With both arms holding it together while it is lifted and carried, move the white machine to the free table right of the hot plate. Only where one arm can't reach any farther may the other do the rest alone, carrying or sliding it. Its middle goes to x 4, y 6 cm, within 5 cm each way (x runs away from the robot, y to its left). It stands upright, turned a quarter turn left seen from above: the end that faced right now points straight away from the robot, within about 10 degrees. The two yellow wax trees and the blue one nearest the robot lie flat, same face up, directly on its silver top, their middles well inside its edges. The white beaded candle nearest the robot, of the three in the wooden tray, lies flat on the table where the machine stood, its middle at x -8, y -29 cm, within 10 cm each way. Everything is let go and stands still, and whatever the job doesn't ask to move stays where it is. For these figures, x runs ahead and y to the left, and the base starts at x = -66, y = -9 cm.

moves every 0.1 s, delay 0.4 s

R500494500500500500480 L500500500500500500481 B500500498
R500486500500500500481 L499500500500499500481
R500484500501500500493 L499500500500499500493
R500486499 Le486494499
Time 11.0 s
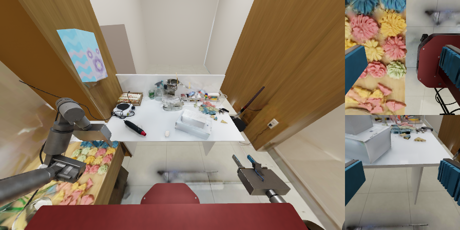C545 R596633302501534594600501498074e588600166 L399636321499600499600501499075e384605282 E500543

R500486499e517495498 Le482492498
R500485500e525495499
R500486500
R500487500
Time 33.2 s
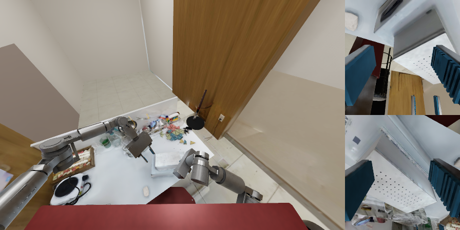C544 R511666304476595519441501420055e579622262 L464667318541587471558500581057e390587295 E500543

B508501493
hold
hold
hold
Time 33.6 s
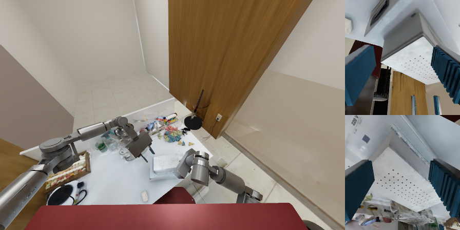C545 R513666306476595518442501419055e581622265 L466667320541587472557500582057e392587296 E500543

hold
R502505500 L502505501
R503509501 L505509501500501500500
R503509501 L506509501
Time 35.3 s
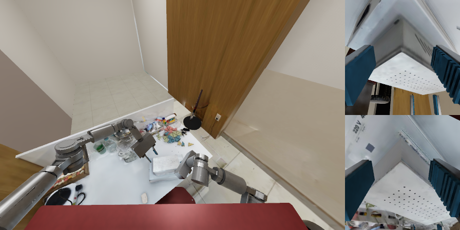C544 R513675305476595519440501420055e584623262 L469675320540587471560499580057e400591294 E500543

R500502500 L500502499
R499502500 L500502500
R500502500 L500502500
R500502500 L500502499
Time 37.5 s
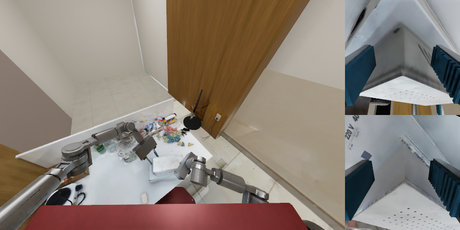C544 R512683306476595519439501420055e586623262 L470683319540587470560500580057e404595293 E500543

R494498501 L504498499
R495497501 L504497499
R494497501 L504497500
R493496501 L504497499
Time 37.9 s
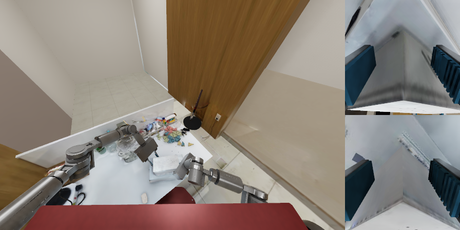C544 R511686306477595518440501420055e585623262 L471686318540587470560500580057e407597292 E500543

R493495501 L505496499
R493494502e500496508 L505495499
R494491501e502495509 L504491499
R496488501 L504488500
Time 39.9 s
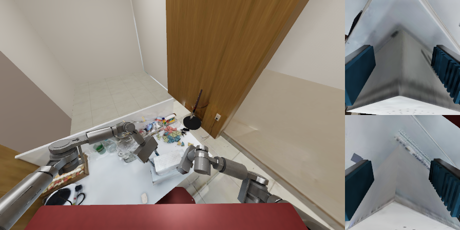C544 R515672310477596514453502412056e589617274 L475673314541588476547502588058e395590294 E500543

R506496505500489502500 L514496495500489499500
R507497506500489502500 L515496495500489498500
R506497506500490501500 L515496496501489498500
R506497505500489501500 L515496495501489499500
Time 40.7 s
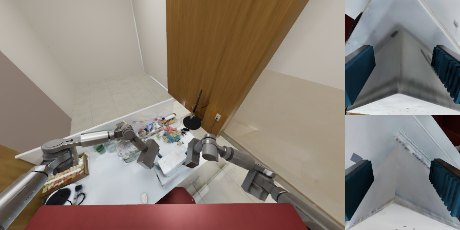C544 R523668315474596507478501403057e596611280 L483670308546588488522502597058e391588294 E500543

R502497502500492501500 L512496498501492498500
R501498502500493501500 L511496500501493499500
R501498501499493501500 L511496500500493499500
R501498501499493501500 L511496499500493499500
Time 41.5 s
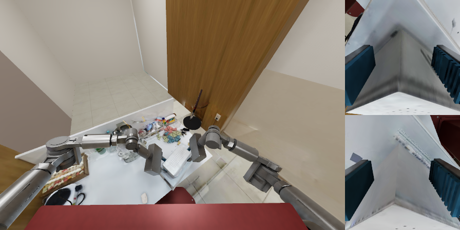C544 R529667320472596501502501400057e601607284 L492669304547588500498501600058e394587296 E500543

R498498498500496501500 L507497501500496499500
R499498498500496501500 L507497501500496499500
R499498499499496501500 L507496501500496499500
R498499498499496501500 L506497501499496498500
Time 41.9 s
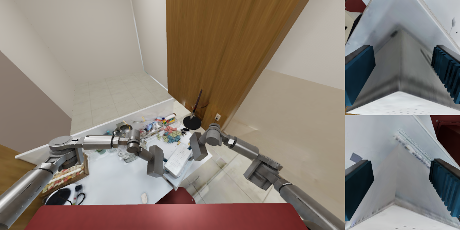C544 R530666322473596499508501400057e601605285 L494668303547588503492501600058e396587296 E500543

R498499498500496501500e497503498 L506497501500496498500
R498498498500496501500e497504497 L506497501500496499500
R498499498499496501500 L505497501500497499500
R498499498499497501500 L505497502500497499500
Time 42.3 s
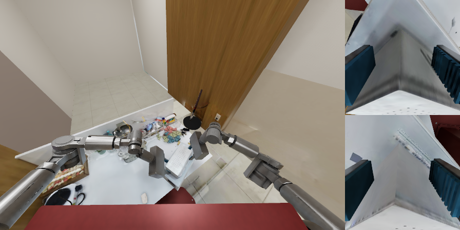C544 R531666322473596498512501401057e601605286 L496668302546588505488500599058e398587296 E500543

R497498497500497502500 L505497502500496499500
R497499497500496502500 L505497501499496499500
R498499497499496501500 L505497502499497498500
R498498498499497501500 L505497502500497498500
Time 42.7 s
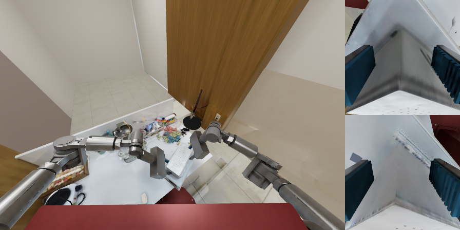C544 R532666323473596497515501401057e601605286 L497668302546588507485500599058e399587296 E500543

R498498498500497501500 L505497502500497499500
R497499497500496501500 L504497502500496499500
R498499497499496501500 L504497501500496499500
R498499497499496501500 L505497502500497499500
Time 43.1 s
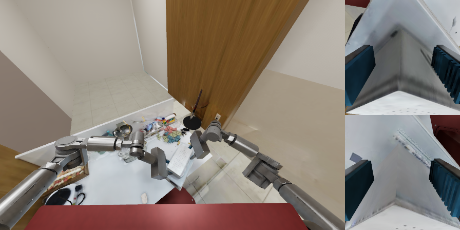C544 R532666323472596496517501401057e601605286 L498668301546588508483500599058e401588296 E500543

R497499497499497501500e495504498 L504497502499497499500
R497499497e495504497 L503497502
R496499496 L503497503
R497499496 L502498503
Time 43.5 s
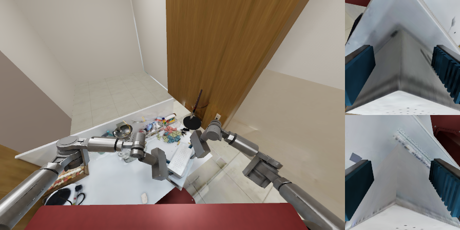C544 R533666324472596495519501402057e601604286 L499668301546588509480500598058e402588296 E500543

R497499497 L502498503
R496499497 L502497503
R496499496 L503497502
R497499496 L503497502
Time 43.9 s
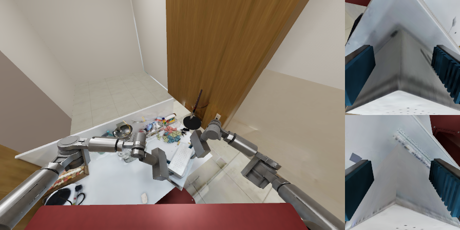C544 R533666324473596495520500402057e600605286 L500668301546589509480500598058e402588296 E500543

R497499497 L502497503
R496499496 L502498503
R497499496 L502498503
R497499497 L503497503
R496499497 L503497503
R496499496 L502497502
R497499497 L501497502
R498499498 L501497501
R498499498 L501497501
R498499498 L501498502
R498499498 L502498502
R498499498 L502498502
R497499497 L502498502
R497499498 L502497502
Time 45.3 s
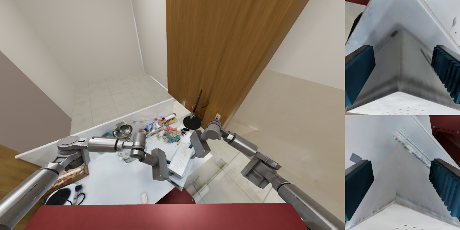C544 R533666324472596494521500402057e600605286 L500668300546588509479501598058e402588296 E500543

R498499498 L502497502
R498499498 L502498502
R497499498 L502498502
R497499497 L502498502
R498499497 L502498502
R497499498 L502498502
R497499498 L502498502
R498499497 L502498502
R497499497 L502498502
R497499498 L502497502
R498499498 L501498502
R497499497 L501498502
R497499497 L502498502
R498499498 L502498502
R498499498 L502497502
R497499498 L502498502 B499501505
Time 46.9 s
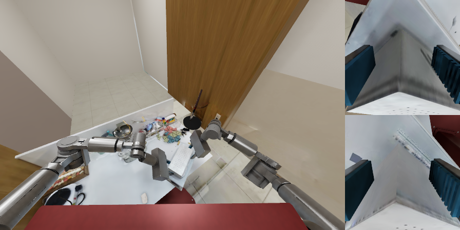C544 R533666324472596494521500402057e600605286 L500668301546588509479500598058e402588296 E500543

R497499497 L502498502 B498502511
R498499497 L502498502 B496503516
R498499498 L502498502 B495504518
R497499498 L502498502 B494504519
R497499498 L502498502 B493504519
R497499498 L502498502 B493504519
R497499497 L501498502 B493504519
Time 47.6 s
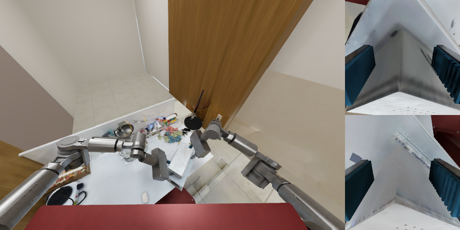C544 R533666324472596494521500402057e599605286 L499667300546588510479500598058e402588296 E500543

R497499497 L502497502 B493504519
R498499498 L502497502 B493505519
R498499498 L502498502 B494505520
R497499497 L502498502 B494505520
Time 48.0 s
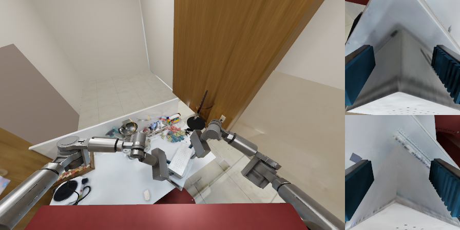C544 R533667325472596494520500402057e599606287 L499669302546588509480500598058e401589298 E500543

R497499497 L502498502 B494504520
R498499498 L502498502 B493504519
R498499498 L502498502 B493504519
R497499497 L501498502 B493504519
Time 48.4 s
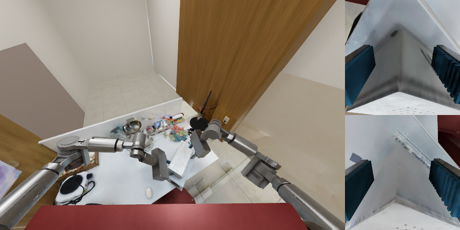C544 R533668325472596494521500402057e600607288 L500670302546588510478500598058e402591297 E500543

R497499497 L501498502 B493504519
R498499498 L502498502 B493504519
R498499498 L502497502 B494504520
R497499497 L502498502 B494505520
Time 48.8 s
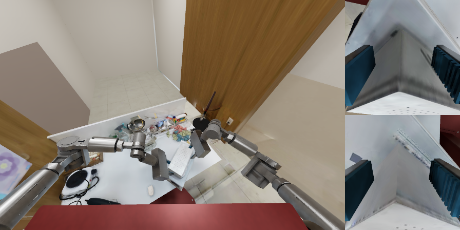C544 R535665324472596494522500402057e603604287 L502667300546588510478500597058e405587295 E500543

R497499497 L502498502 B494505520
R497499498 L502498502 B493505519
R497499498 L502498502 B493504519
R498499498 L502497502 B493504519
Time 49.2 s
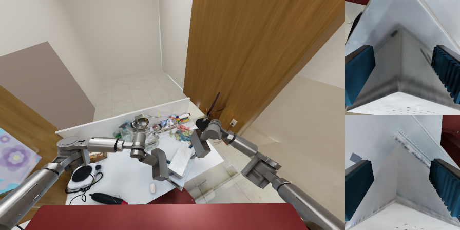C545 R533667324472596494521500402057e600606286 L500668300546588510479500598058e402589295 E500543

R498499497 L502498502 B493504519
R497499497 L502498502 B493504519
R497499498 L501498502 B494504519
R497499498 L501498502 B494504519
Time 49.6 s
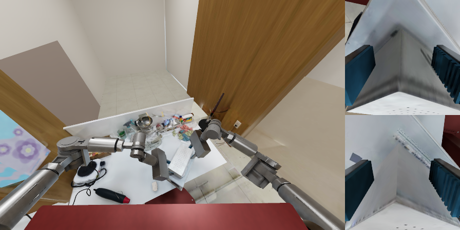C544 R532666322472596494521500402057e599606284 L499668299546588509479500598058e401589295 E500543

R498499497 L502497502 B494505520
R498499497 L502498502 B493505520
R497499498 L502498502 B493505519
R497499498 L502498502 B493504519
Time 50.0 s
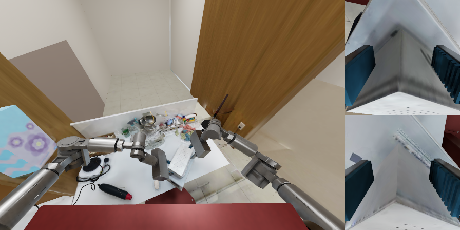C545 R536667323472596494521500402057e603606285 L503669299546588510479500598058e405590294 E500543

R497499497 L502498502 B494504519
R497499498 L502498502 B494504519
R498499498 L502498502 B494505519
R498499497 L502498502 B493505520
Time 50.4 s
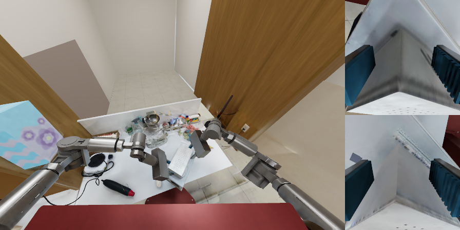C545 R536667325472596494522500402057e603606288 L503669301546588510478500597058e405589295 E500543

R497499497 L502498502 B493505520
R497499498 L501498502 B493504519
R498499498 L501498502 B494504519
R497499497 L502498502 B494504519
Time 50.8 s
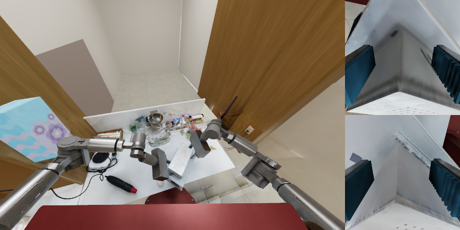C545 R532663321472596494520500402057e599602283 L499665298546588509479500598058e401585294 E500543

R497499498 L502497502 B494504519
R498499498 L502498502 B494505519
R498499497 L502498502 B495505519
R497499497 L502497502 B496505519
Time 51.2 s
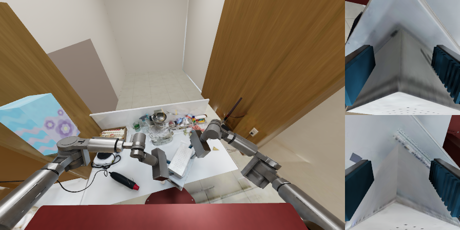C545 R532667321472596494521500402057e599606284 L499669298546588510478500598058e402589293 E500543

R497499498 L501498502 B497504519
R498499498 L501498502 B497504519
R497499497 L502498502 B497504520
R497499497 L502498502 B497504520
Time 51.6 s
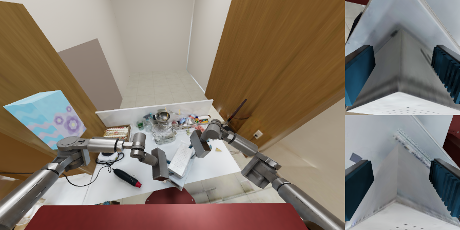C545 R532667324472596494521500402057e599607286 L499669301546588509479500598058e401590296 E500543

R498499498 L502498502 B497504520
R498499498 L502498501 B497504519
R497499497 L502497502 B497504519
R497499498 L502498502 B497505519
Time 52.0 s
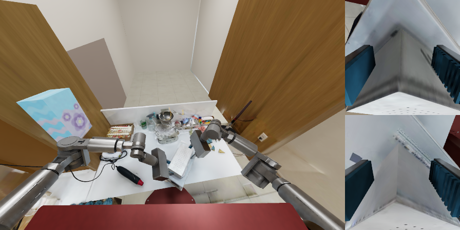C545 R534666324472596494521500402057e601606286 L501668301546588509479500598058e403589297 E500543

R498499498 L502498502 B497505519
R498499497 L502498502 B497505519
R497499498 L502498502 B497504519
R497499498 L502498502 B497504519
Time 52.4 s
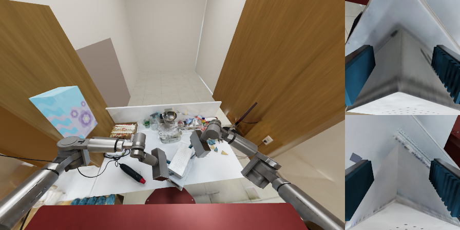C545 R533666324472596494521500402057e600606287 L500668301546588510479500598058e402589296 E500543

R497499497 L502498502 B497504519
R497499497 L502497502 B497504519
R497499498 L502498502 B497504519
R498499498 L501498502 B497504519
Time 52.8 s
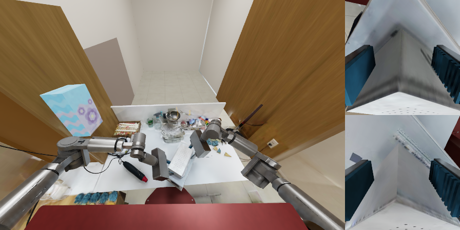C544 R535665325472596494521500402057e602604287 L502666302546588510479500598058e404587297 E500543

R498499498 L501498502 B497505519
R497499498 L502498502 B497505519
R497499497 L502498502 B497505519
R498499497 L502498502 B497504519
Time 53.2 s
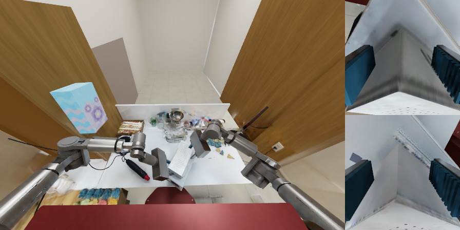C544 R532666322472596494521500402057e598606284 L498668299546588510479500598058e400589294 E500543

R498499498 L502497502 B497504519
R497499498 L502498502 B497504519
R497499498 L502498502 B497504519
R497499497 L502498502 B497505519
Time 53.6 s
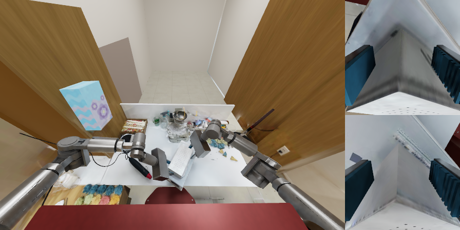C544 R533663323472596494522500402057e601602286 L500665299546588510478500598058e403586294 E500543

R497499497 L502498502 B497505519
R498499498 L501498502 B497505519
R498499498 L501498502 B497504519
R497499497 L502497502 B497504519
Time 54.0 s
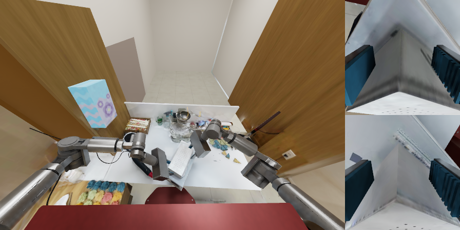C544 R533663323472596494522500402057e601602286 L500665300546588510478500598058e403586294 E500543

R497499497 L502497502 B497504519
R498499498 L502498501 B497504519
R497499498 L502498502 B497505519
R497499498 L502498502 B497505519
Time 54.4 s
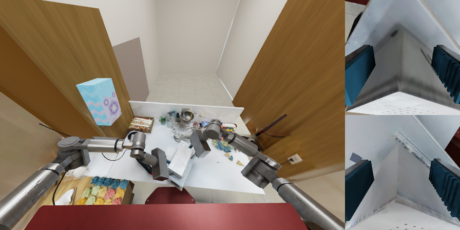C545 R531667322472596494522500402057e599606285 L498669298546588510478500598058e401590292 E500543

R498499498 L502498502 B497505519
R497499497 L502498502 B497504519
R497499497 L502498502 B497504519
R498499498 L502498502 B497504519
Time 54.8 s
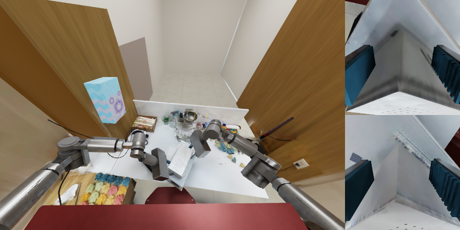C545 R532667321472596494521500402057e599606284 L499669298546588510478500598058e401590293 E500543

R498499498 L502498502 B500504519
R497499498 L502498502 B502503520
R497499498 L502497502 B504502520
R497499497 L502498502 B505502520
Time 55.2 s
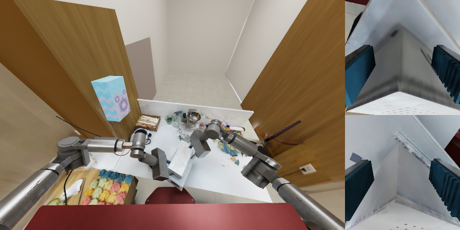C544 R530663322472596494522500402057e597602284 L496665298546588510478500598058e399586293 E500543

R498499497 L502498502 B505502519
R498499498 L501497502 B506502519
R497499498 L501498502 B506502519
R497499498 L502498502 B506502519
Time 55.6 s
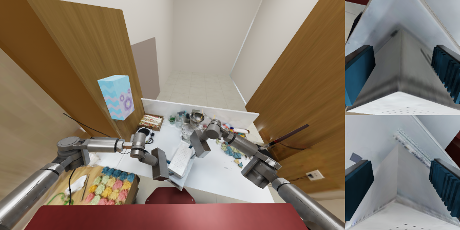C544 R535660325472596494521500402057e602600288 L502662302546588510479500598058e404583297 E500543

R497499498 L502498502 B506501519
R497499497 L502498502 B506501520
R498499497 L502498502 B506501520
R498499498 L502498502 B506502520
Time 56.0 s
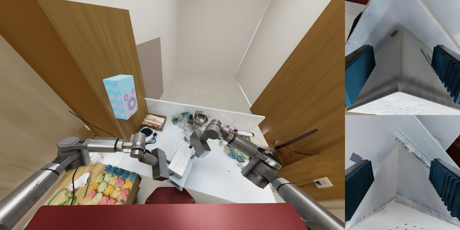C545 R532667322472596494521500402057e599606285 L499669299546588510478501598058e401590294 E500543

R497499498 L501498502 B505502519
R497499498 L501498502 B506502519
R497499497 L502498502 B506502519
R497499497 L502498502 B506501520
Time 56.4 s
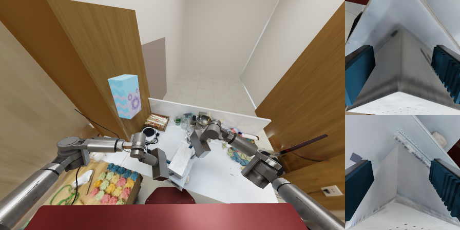C544 R534663321472596494521500402057e601602283 L501665298546588510479500598058e403586293 E500543

R498499498 L502498502 B506501520
R498499498 L502498502 B505501520
R497499498 L502497502 B506502519
R497499497 L502497502 B506502519
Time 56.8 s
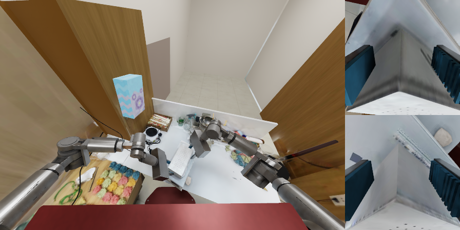C544 R534663321472596494521500402057e601602284 L501665298546588510479500598058e403586293 E500543

R498499497 L502498502 B506502519
R497499498 L502498502 B508498519
R497499498 L502498502 B511495519
R497499497 L502498502 B513492519
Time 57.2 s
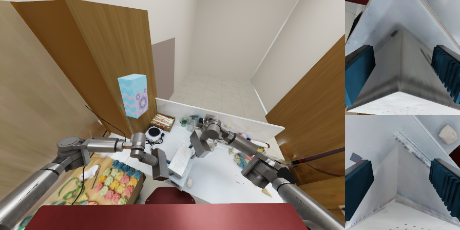C545 R532666324472596494522500402057e599605287 L499668300546588510478500597058e401589294 E500543

R497499497 L502498502 B515491519
R498499498 L501498502 B515490519
R498499498 L501498502 B515490518
R497499497 L502498502 B515489518
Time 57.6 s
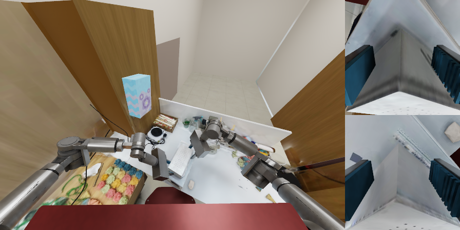C544 R535668327472596494522500402057e602608290 L502670303546588510478500598058e404591298 E500543

R497499498 L502498502 B515489518
R498499498 L502497502 B514489519
R497499497 L502497502 B514490519
R497499498 L502498502 B514490519
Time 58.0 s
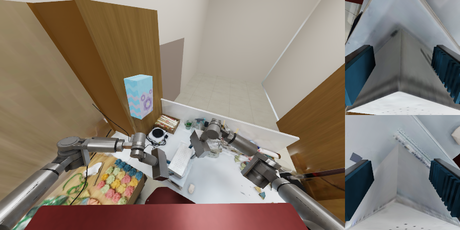C545 R534668324472596494521500402057e600607286 L500670301546588509479500598058e402591296 E500543

R498499498 L502498502 B515490519
R498499497 L502498502 B515489519
R497499498 L502498502 B515489518
R497499498 L502498502 B515489518
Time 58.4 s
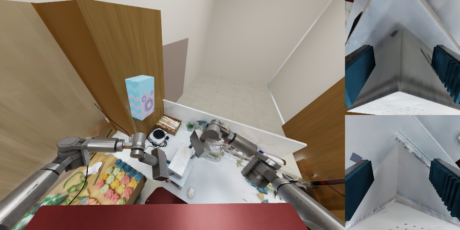C544 R535666324472596494520500402057e601605286 L501667301546588509479500598058e403588297 E500543

R497499497 L502498502 B514490518
R498499498 L502498502 B514490519
R498499498 L502498502 B510492513
R497499497 L501498502 B506495508
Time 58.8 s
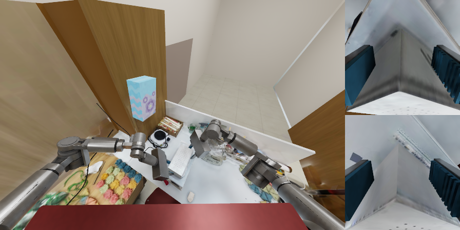C544 R537666324472596494522500402057e604605287 L504667301546588510478500598058e406588295 E500543

R497499497 L501498502
R498499498 L502498502
R497499498 L502498502
R497499497 L502497502
